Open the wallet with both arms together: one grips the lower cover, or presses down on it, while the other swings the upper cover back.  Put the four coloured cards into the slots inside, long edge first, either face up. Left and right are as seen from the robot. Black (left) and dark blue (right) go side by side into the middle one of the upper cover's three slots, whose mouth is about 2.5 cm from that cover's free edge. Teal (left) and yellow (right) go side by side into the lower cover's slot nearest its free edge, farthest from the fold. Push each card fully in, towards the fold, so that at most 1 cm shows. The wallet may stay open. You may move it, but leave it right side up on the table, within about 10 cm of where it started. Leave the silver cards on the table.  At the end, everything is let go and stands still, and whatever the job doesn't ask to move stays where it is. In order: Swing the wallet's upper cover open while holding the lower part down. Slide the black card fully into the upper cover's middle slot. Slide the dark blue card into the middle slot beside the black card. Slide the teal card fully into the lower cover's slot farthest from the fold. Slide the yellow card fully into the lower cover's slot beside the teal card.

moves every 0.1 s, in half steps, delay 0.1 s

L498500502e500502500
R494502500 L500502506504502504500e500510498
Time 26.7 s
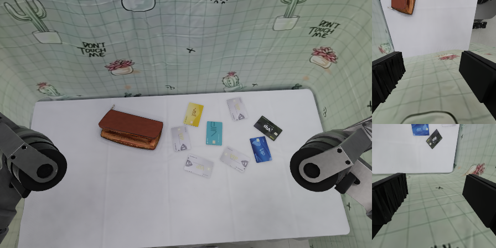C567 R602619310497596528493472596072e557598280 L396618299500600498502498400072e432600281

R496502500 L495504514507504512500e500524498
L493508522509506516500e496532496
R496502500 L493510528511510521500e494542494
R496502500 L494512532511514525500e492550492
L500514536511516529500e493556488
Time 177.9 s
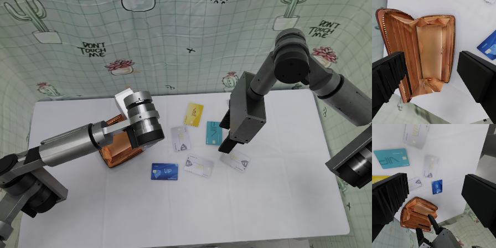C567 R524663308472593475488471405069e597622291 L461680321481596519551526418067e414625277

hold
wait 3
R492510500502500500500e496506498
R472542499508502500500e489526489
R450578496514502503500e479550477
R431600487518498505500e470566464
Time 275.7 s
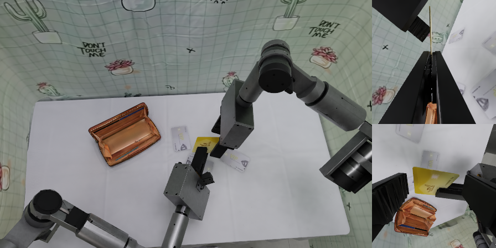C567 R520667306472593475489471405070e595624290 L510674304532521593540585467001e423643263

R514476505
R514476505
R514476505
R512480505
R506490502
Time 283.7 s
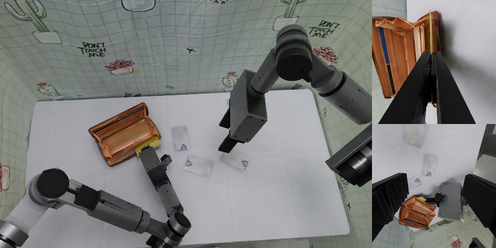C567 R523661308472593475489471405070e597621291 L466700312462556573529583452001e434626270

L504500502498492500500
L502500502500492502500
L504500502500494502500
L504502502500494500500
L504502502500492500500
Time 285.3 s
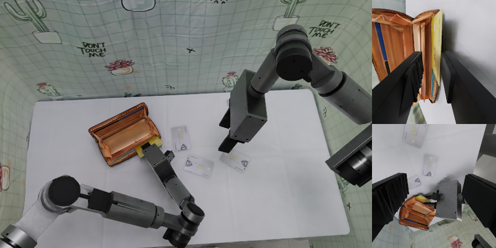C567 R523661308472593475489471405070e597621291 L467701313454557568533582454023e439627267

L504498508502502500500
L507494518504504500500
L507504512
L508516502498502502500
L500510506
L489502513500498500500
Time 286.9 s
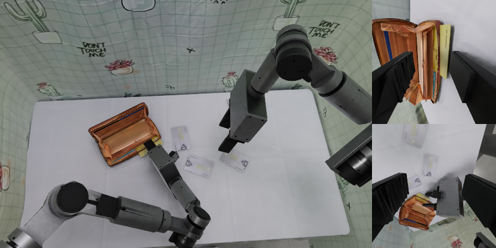C567 R523661308472593475489471405070e597621291 L470698313453551572529586458046e443627264

L496476500512498509515
L500486500506500504500
hold
hold
hold
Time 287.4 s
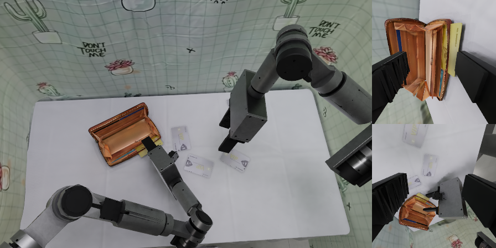C567 R523661308472593475489471405070e597621291 L469696313451546574526589462061e445627263

hold
L500512504
L500522508
L498522508
L491512514498502500500
L485502519
L487498513
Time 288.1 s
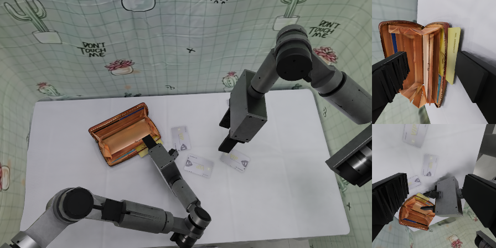C567 R523661308472593475489471405070e597621291 L468699317451546574526589462061e444628263

L489500513
L489500519
L493488514
L498476506502498500500
L498486510
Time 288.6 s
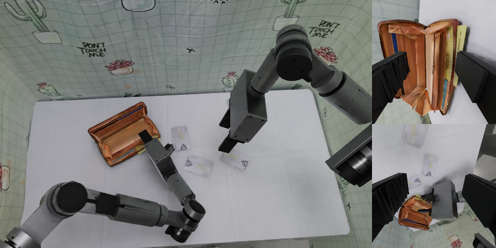C567 R523661308472593475489471405070e597621291 L466697320451546574526589462061e442628265

L493500516
L494510508
L498518498
L494512504
L487502511
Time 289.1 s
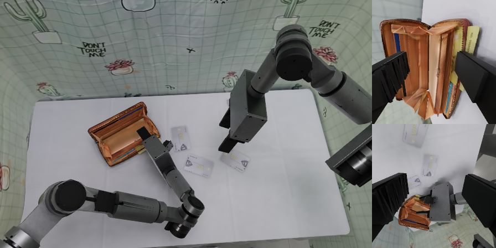C567 R523661308472593475489471405070e597621291 L465698322451546574526589463061e441627266

L487500513
L491500514
L498490506
L502478500
L509488488
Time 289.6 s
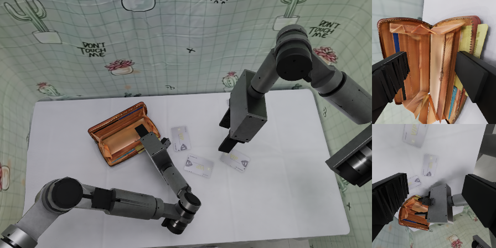C567 R523661308472593475489471405070e597621291 L463697324451546574526589463061e440627267

L511502481
L511508479498500500500
L509506486
L502508498
L500512504
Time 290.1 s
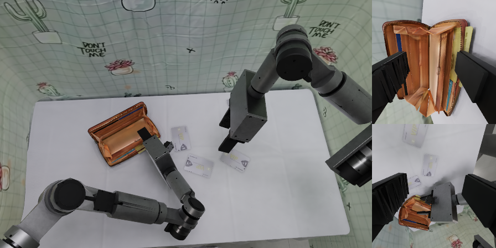C567 R523661308472593475489471405070e597621291 L465697321451546574526589462061e441627266

L494506510
L489500513
L491498512
L489498513
L491500514
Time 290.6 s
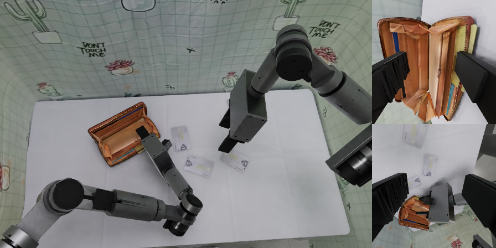C567 R523661308472593475489471405070e597621291 L464698324451546574527589463061e440627267

L493498512
L498490504
L502484498e496500502
L504488498e500502498
L504496496
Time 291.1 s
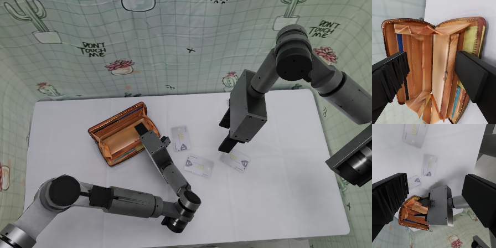C567 R523661308472593475489471405070e597621291 L464695325451546574527589462061e439626268

L506498496
L506498496
L504498498
L504498498
L504498498
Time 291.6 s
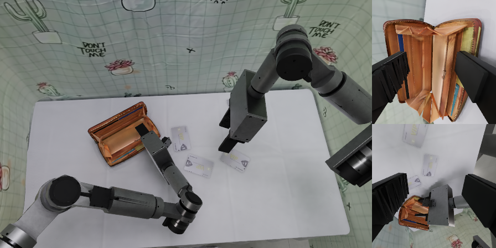C567 R523661308472593475489471405070e597621291 L464696324451547574527588462061e439626267

L504498498
L504498498
L504498498
L504498498
L504498498
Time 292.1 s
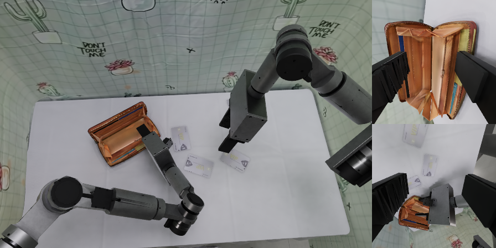C567 R523661308472593475489471405070e597621291 L465695323451547574526589462061e440626267

L504498498
L504498498
L504498498
hold
hold
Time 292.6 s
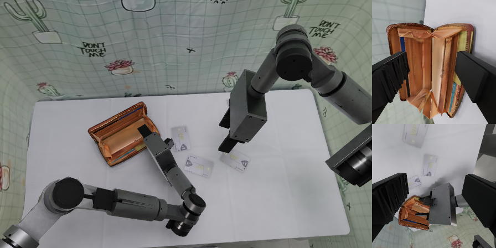C567 R523661308472593475489471405070e597621291 L466695323451546574526589462061e440626267

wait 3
L490500494
L481502487500498502500
L479504485
L477504485498498502500
L477506485
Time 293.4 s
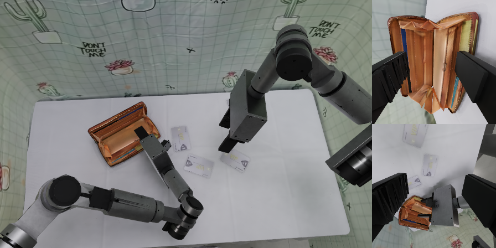C567 R523661308472593475489471405070e597621291 L462694320450546573525589462061e438626268

L477504485498498502500
L481504487
L481504487
L477506485498498502500
L477506487
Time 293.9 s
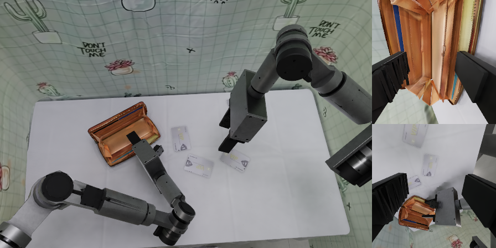C567 R523661308472593475489471405070e597621291 L457695316448546572524589461061e434627269

L479506485500498502500
L487504489
L490510494
L486518493498500502500
L488512501
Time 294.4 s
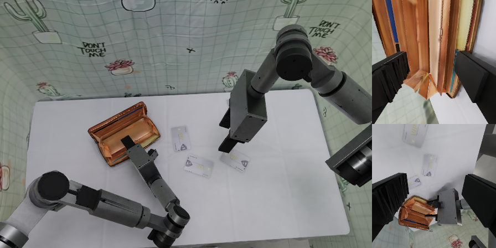C567 R523661308472593475489471405070e597621291 L452697314446546571524589461061e432628270

L491502512
L491500516
L491498516
L494488508
L498482502
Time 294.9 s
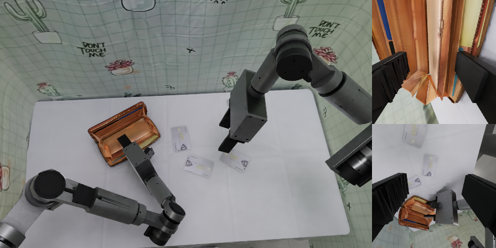C567 R523661308472593475489471405070e597621291 L450698316446546571524589460061e430628271

L514488503
L522496505502500498500
L522498505
L520498505500500498500
L520498505
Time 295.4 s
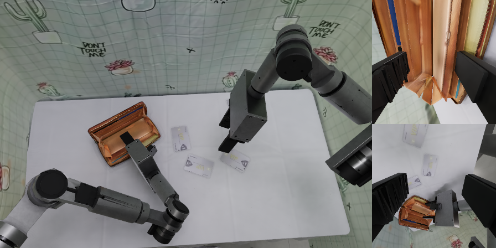C567 R523661308472593475489471405070e597621291 L453696317446546571524589461061e432627270

L518498503502500498500
L516498503
L512498503
L512498503500500498500
L512498503
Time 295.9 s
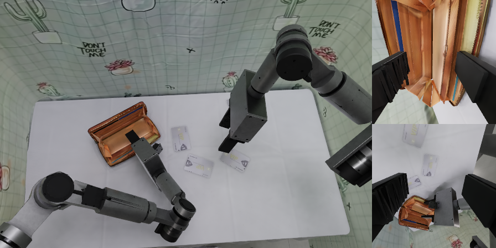C567 R523661308472593475489471405070e597621291 L457695318447546571525589462061e435627269

L510498502
L508498502502500498500
L508498502
L506500502
L506500502
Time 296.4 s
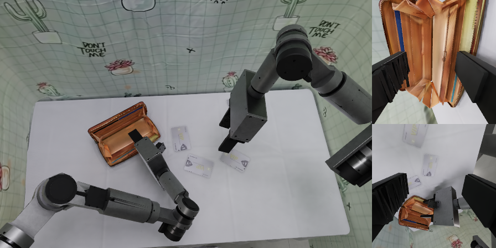C567 R523661308472593475489471405070e597621291 L459695319447546572526589462061e437627268

L506500500
L506498500
L504498502
L504500502
L506500500
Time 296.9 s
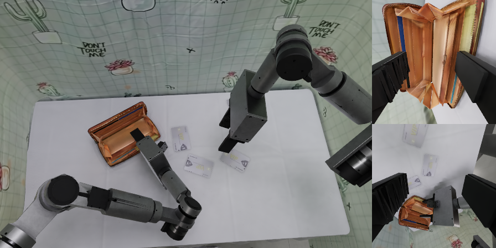C567 R523661308472593475489471405070e597621291 L461694319448546572527589463061e438627268

L506498500
L504500502500500498500
L504500502
L504498500
L504498502
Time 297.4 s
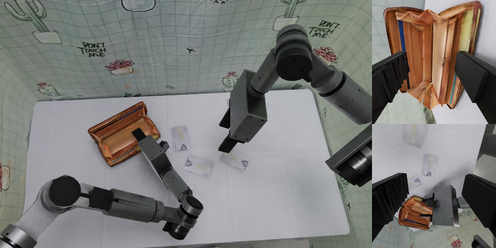C567 R523661308472593475489471405070e597621291 L462694320448546572527589463061e439626267

L506500502
L504500500
hold
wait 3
L500512504
L498522508502500500500
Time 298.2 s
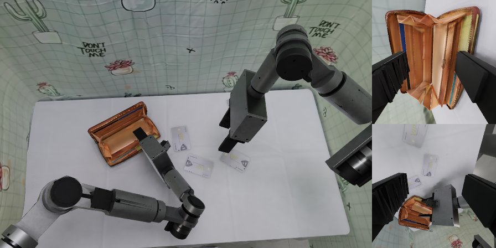C567 R523661308472593475489471405070e597621291 L463694321448546572528589463061e440627267

L498518506
L500514502
L500514500
L494508506
L487502511
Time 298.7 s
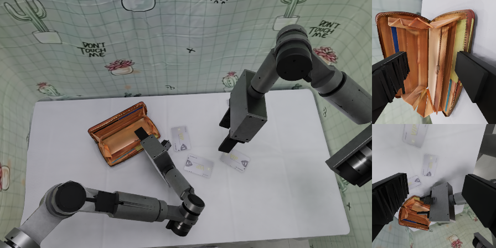C567 R523661308472593475489471405070e597621291 L463698322448546572528589464061e441628265

L491502512
L491500512
L496490506
L500480500
L508488490
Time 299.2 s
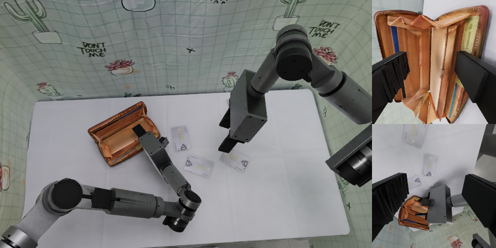C567 R523661308472593475489471405070e597621291 L461697324448546572527589463061e440628266

L515502483
L515506483
L508510490
L502516498
L494510508
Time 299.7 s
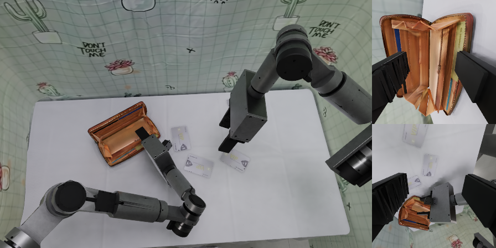C567 R523661308472593475489471405070e597621291 L464697322448546572527589463061e441628265

L489500513
L493498512
L491498512
L491498514
L494498510
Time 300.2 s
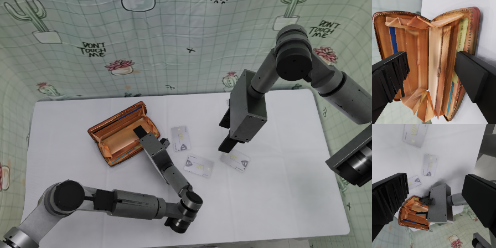C567 R523661308472593475489471405070e597621291 L462698324448546572528589463061e440628266

L498492502
L500484500
L504488498
L508494498
L508498498
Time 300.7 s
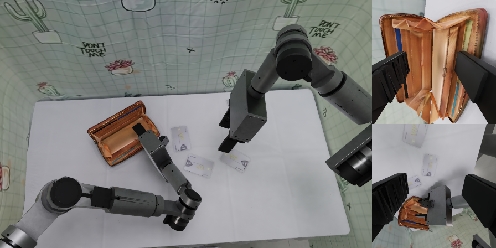C567 R523661308472593475489471405070e597621291 L462696325448546572527589463061e439627267

L508498498
L506498498
L506498498
L506498498
L504498498
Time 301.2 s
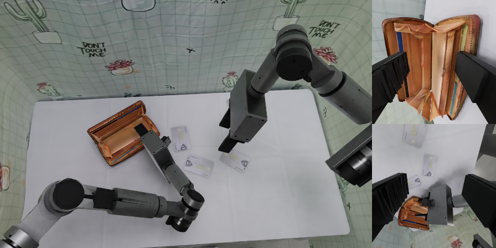C567 R523661308472593475489471405070e597621291 L463696324448546572527589463061e441627266

L504498498
L506498500
L504498500
L504498498
L504500498
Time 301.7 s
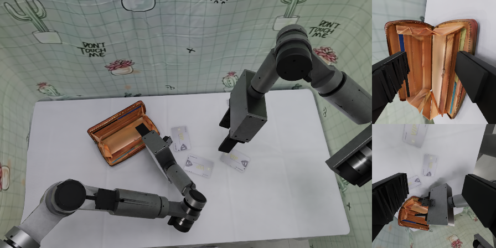C567 R523661308472593475489471405070e597621291 L465695324448546572527589463061e442627266

L504500500
L504498500
L504498498
L506498498
hold
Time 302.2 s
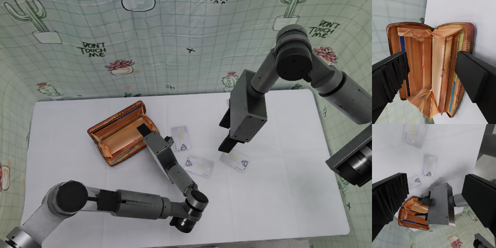C567 R523661308472593475489471405070e597621291 L466695324448546572527589463061e443627265

hold
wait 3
L498512504500498500500
L498524506500494500500
L498526506
L498516502
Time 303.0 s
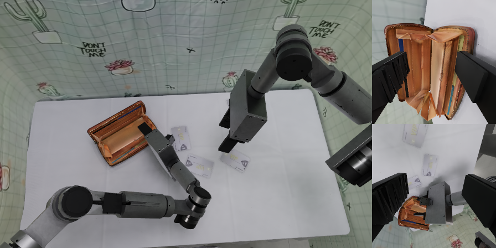C567 R523661308472593475489471405070e597621291 L466697325447546571529589465061e445628263

L492502508
L489498513
L494498510
L494498510
L493498512
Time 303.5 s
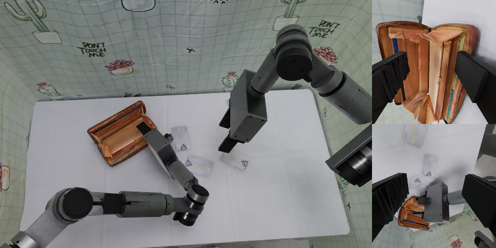C567 R523661308472593475489471405070e597621291 L464698327446546571529589464061e444629263

L496490506500498500500
L498484498
L504490494
L506496494
L504496492
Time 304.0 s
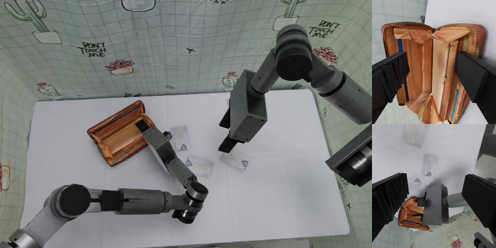C567 R523661308472593475489471405070e597621291 L463696328446546570528589464061e444628264

L502496492
L504498494
L504498496
L504498496
L504498496
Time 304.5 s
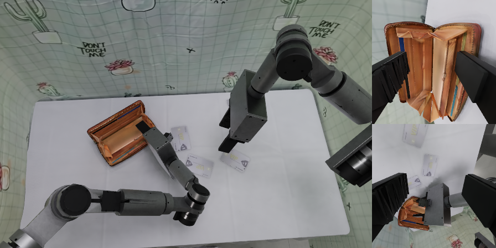C567 R523661308472593475489471405070e597621291 L464695326446546570528589464061e444627264

L502498496
L502498496
L502498496
L502498496
L502498496
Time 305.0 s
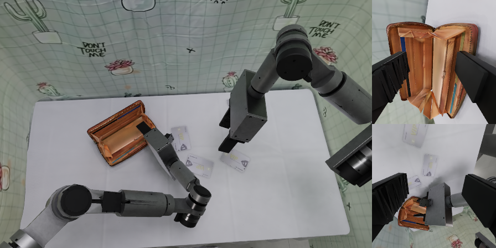C567 R523661308472593475489471405070e597621291 L465695325445546570528589464061e444627264

L502498496
L504498498
L504498498
L502498496
L502500496
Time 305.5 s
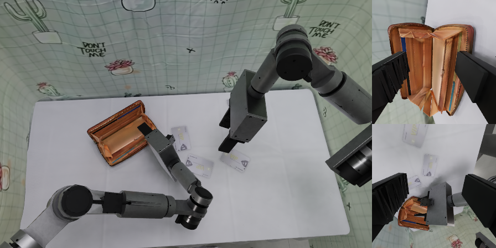C567 R523661308472593475489471405070e597621291 L466694324445546570528589464061e445627263

hold
hold
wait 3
L496488494
L493478490
L497476490500498498500
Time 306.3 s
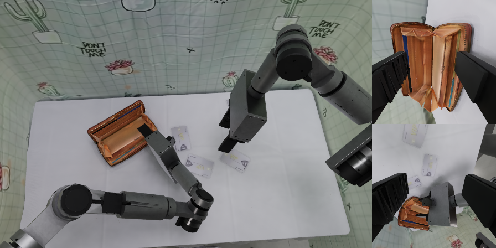C567 R523661308472593475489471405070e597621291 L466692322446546570528589463061e444626264

L494476492
L497478490
L497478488
L497476486
L497476488500498500500
